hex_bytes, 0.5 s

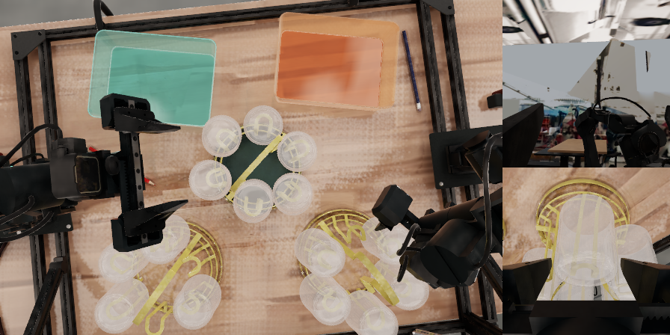R 266 633 -104, -28 90 -33, 76 0 -65, 79. L -83 403 20, 84 -54 9, 11 0 -99, 79. Camera 799, 1 100 4, 100 -1 0

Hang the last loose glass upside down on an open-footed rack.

7BA827568800800800000800800800800800800012
